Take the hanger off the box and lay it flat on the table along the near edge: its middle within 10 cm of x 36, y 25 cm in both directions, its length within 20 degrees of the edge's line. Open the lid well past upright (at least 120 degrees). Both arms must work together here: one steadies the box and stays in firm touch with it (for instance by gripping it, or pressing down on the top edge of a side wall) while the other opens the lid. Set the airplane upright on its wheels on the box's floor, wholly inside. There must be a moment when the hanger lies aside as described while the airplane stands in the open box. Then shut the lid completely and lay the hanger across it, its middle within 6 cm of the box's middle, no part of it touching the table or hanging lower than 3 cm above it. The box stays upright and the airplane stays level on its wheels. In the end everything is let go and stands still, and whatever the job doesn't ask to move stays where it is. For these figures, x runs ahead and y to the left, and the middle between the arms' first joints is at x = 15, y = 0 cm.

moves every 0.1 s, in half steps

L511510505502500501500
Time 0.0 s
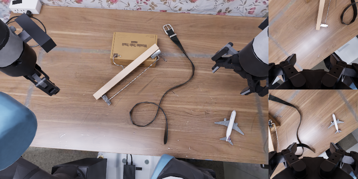C572 R563611292500600499572499430085 L437613293501600499573499431085

L522520511504502501500
L545544523509504501493
L567566534513504502493
L590590546518506503487
L607608553521506505487
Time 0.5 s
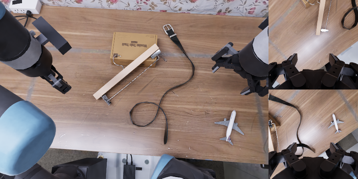C572 R563611292500600499572499430085 L444619298501600505571503430078

L618620558523508506487
L626626561525508506488
L629630561525508506487
L630630562525510506487
L631632560525510506486
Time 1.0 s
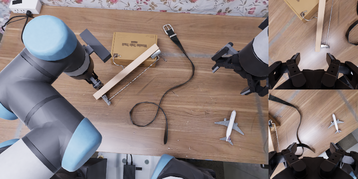C572 R563611292500600499572499430085 L463637307498598518568514428063

L631632560525510506487
L622622556524508505488
L611614551521508505490
L588592542516506505493
L568574532512504504494
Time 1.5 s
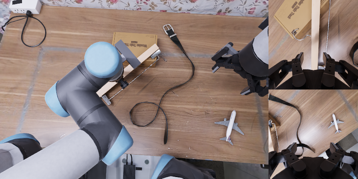C572 R563611292500600499572499430085 L481654316497596529565524428049

L545552520508502503500
L525534510506502502500
L512520504
L504512501
L501508498
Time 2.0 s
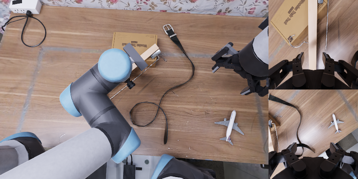C572 R563611292500600499572499430085 L485658318497594533564527428046

L500506497
L498506496
L497504498
hold
hold
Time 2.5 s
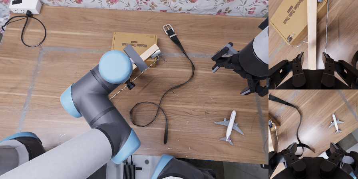C572 R563611292500600499572499430085 L485659318497594533564527428046

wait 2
L496512505
L494524508
L493546517
L491564523
L492570524
L494568523
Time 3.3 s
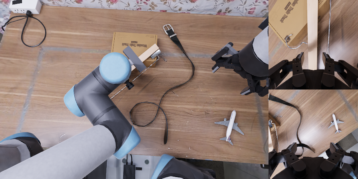C572 R563611292500600499572499430085 L484666320497594533564527428046

L495560521
L497552518
L498538513
L499524509
L499514504
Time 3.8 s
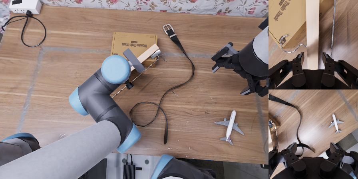C572 R563611292500600499572499430085 L484673323497594533564527428046

L499508502
hold
hold
hold
hold
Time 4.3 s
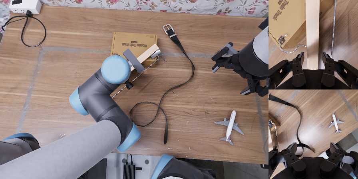C572 R563611292500600499572499430085 L484674323497594533564527428046

hold
hold
L500498500499500502460
L500498500499500502460
L500498500499500502460
hold
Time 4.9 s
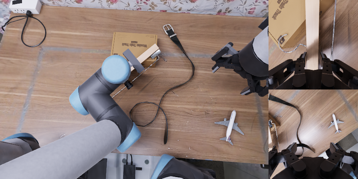C572 R563611292500600499572499430085 L483674323496595532563527428030

L503498502500500500467
L503498502501500498472
L502498501501500498472
L502498501501500498472
hold
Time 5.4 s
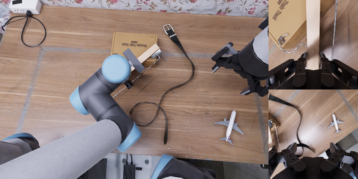C572 R563611292500600499572499430085 L484674323496595532564527428028

hold
hold
hold
L498482499
L498462499
L487438488496510502490
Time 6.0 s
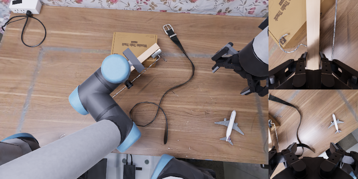C572 R563611292500600499572499430085 L484672323497595532563527428028

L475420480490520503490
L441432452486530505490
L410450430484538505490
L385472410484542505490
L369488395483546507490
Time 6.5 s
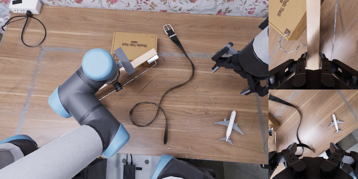C572 R563611292500600499572499430085 L474663315499596526551523417028

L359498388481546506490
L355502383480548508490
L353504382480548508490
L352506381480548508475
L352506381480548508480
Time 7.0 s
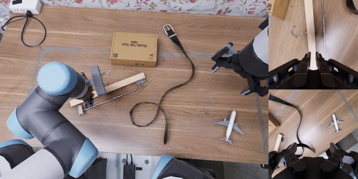C572 R563611292500600499572499430085 L455663300501598518531517406014

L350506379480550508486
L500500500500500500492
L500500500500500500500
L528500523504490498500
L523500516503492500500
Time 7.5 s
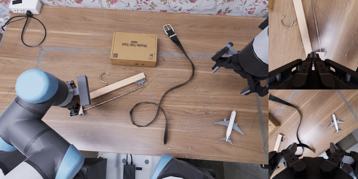C572 R563611292500600499572499430085 L445663292501599513520513403001

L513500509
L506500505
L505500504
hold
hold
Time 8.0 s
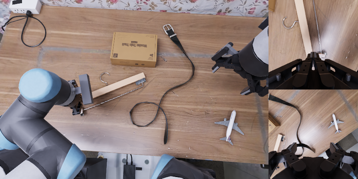C572 R563611292500600499572499430085 L446663293501599514521513403001

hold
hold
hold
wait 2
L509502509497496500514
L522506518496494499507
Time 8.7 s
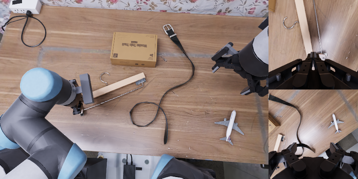C572 R563611292500600499572499430085 L446663294500599514521513403001

L545512537493486500523
L566516552490480500523
L580520563487476501527
L590522570484472501531
L582520564487476501526
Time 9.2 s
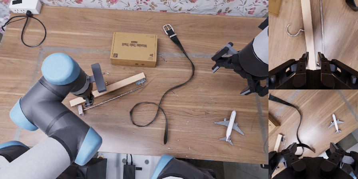C572 R563611292500600499572499430085 L455665301499600508531508405030

L571518556487478501523
L549514538493486500510
L531510522494490501507
L516506512
L509502504
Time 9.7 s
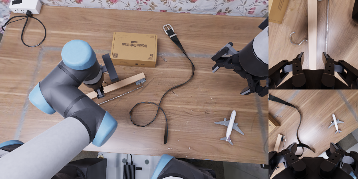C572 R563611292500600499572499430085 L462667307498600504538505408047

L504502501
hold
hold
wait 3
L499512502
L499526504
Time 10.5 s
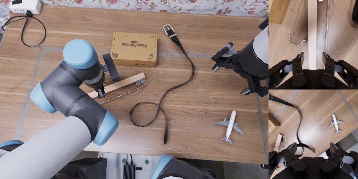C572 R563611292500600499572499430085 L463667307498600504539504408047

L498548506
L495568506
L495572506
L495572504
L495564504
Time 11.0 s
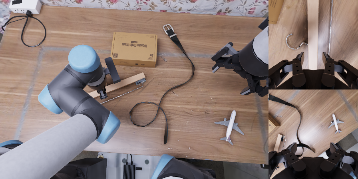C572 R563611292500600499572499430085 L463676308498600504538504408047

L494556501
L494540501
L496526499
L496516499
L496508499
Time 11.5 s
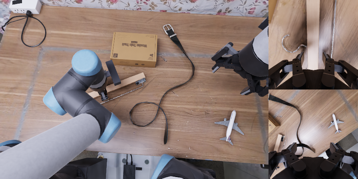C572 R563611292500600499572499430085 L463682308498600504538504408047

L496504499
L496502499
L496502499
hold
hold
hold
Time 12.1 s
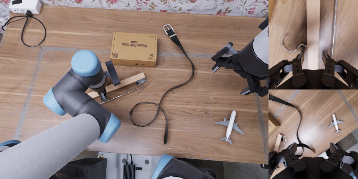C572 R563611292500600499572499430085 L462682308498600504539504408047

hold
hold
L500500500500500500460
L500500500500500500460
L500500500500500500460
hold
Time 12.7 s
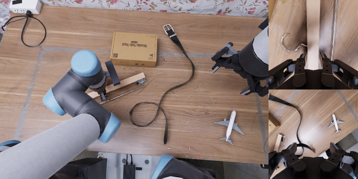C572 R563611292500600499572499430085 L462682308498600504539504408033

L500500500500500500467
L500500500500500500472
L500500500500500500472
L500500500500500500472
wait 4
L500480500
L500460500
L500422500501508498490
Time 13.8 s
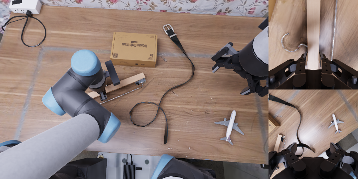C572 R563611292500600499572499430085 L462681308497600503538504408027

L500390500501514498490
L472386474501524498490
L442392451501532498490
L409422422501538498490
L384448401501540498490
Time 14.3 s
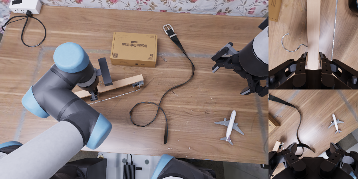C572 R563611292500600499572499430085 L458667305498600504529504404027

L369472388501540498490
L360486379500540500490
L357500377500540500490
L357508374500540500490
L382544397500532500490
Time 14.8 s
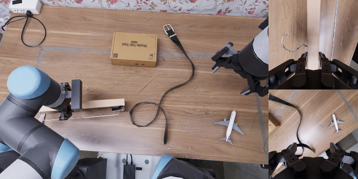C572 R563611292500600499572499430085 L436664286499600504506504400027

L408578419500524500490
L441594445501514498490
L466596468501508498490
L483582483
L491566491
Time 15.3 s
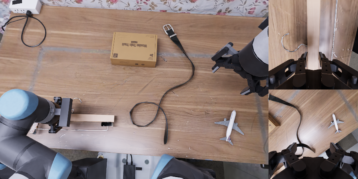C572 R563611292500600499572499430085 L426677278500600504498504400027

L496544495
L500528497
L501514498
L501508498
hold
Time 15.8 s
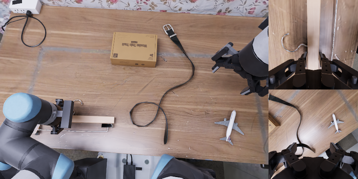C572 R563611292500600499572499430085 L426681277500600504498504400027

hold
hold
hold
hold
hold
L500498500500500500519
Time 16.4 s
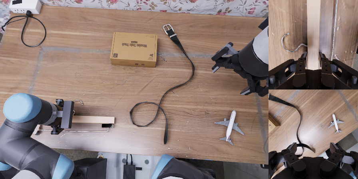C572 R563611292500600499572499430085 L426681277500600504498504400027

L500498500500500500519
L500498500500500500519
L499498502500500500519
L500498503500500500514
hold
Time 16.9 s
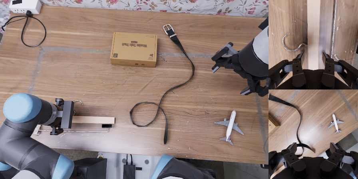C572 R563611292500600499572499430085 L426681277500600504498504400046

hold
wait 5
R495506511 L498484499
R488510521499502502500 L500466500
R472522549495506504500 L500430503500500497500
R459534574493508507500 L501398508499502492500
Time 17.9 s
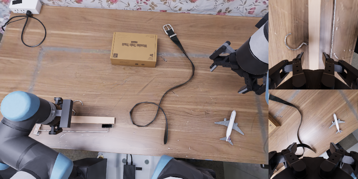C572 R561613294499600498571499430085 L426677277500600504498504400046

R444546605490512510500 L511378530499502484500
R429558629489514512500 L522368551498504476500
R420566645488516513494 L541392586498504472492
R413570654487518515494 L558420614497504470492
R410572659485518514492 L572452636497502470487
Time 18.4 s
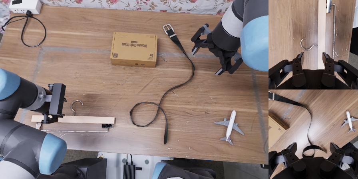C572 R551621312492599492566499425083 L431661287512599502496503400043

R408574661485520514490 L580476649497502470487
R407576662485520514494 L584492657498502472488
R409576664485520514500 L586500661498502472489
R409576664487518515500 L588504662498504472488
R409576664487518515500 L589506663498504472489
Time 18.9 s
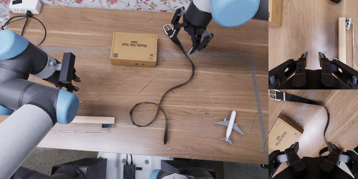C572 R538632336484598485558497419075 L443659310526597501496502400028

R408576665485518517500 L589506663497504473488
R406578664484518515500 L589506663496502472489
R406578664484518515494 L590506662496502472488
R407578662484518515494 L590506662496502472489
R407578662485520514493 L590506662497502470488
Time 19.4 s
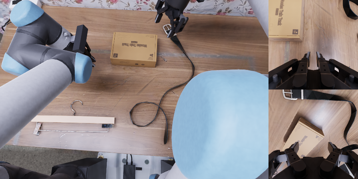C572 R524643360474595480551495414074 L456660334540592498494500400014

R408578661485520514490 L589506660498504472489
R408582658484520515494 L585510653498504472488
R409586656484520515500 L579514646497504473489
R418600631485516514500 L561528611497502480494
R431612606489514512500 L543540580498502486495
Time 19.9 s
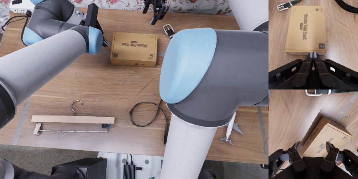C572 R511655383465590476542492410066 L468661356552585496493500400001

R449610567493508507500 L526536546499500492500
R466602537495506504500 L514528525
R480574518 L508516513
R490550507 L504508505
R493530503 L502504504
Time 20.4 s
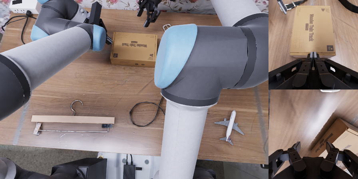C572 R507667390462589474540490409066 L471665360554584496493500400001

R496518502
R497512500
R497508500
R497506500
R498504499
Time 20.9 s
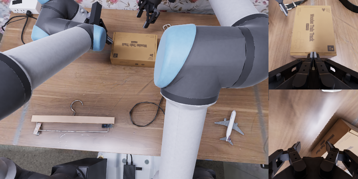C572 R506669390462589474539490409066 L471666360554584496493500400001

hold
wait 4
R500510500 L497504498
R498522499 L492508497502502501499
R498532499499500502500 L492514497
R497540498 L492518497
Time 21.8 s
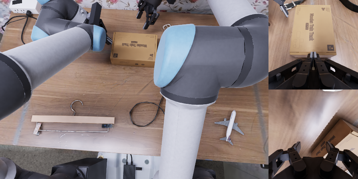C572 R506671389462589474539490409066 L471666360554584496492500400001

R495546496 L495518496
R495548496497498500500 L497518498
R495548496 L498518499
R495548496 L498518499
R498538496 L498516499
